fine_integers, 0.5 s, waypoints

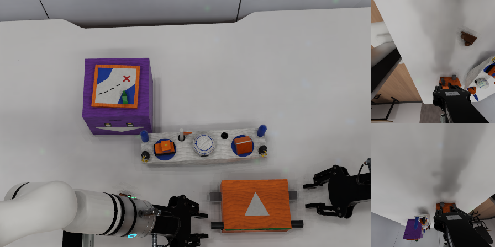R 298 -160 45, 4 70 -71, -100 6 0, 30. L 259 46 68, -4 -64 -77, 100 -6 0, 29. Camera 162 78 931, 31 -2 -95, -8 -100 0
29847,-15960,4470,-17073,18089,6943,3033,25894,4585,6779,18833,17716,-6783,2882

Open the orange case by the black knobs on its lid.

30272,-15466,3758,-17068,18049,6963,3025,26100,4074,6080,18847,17708,-6766,2767
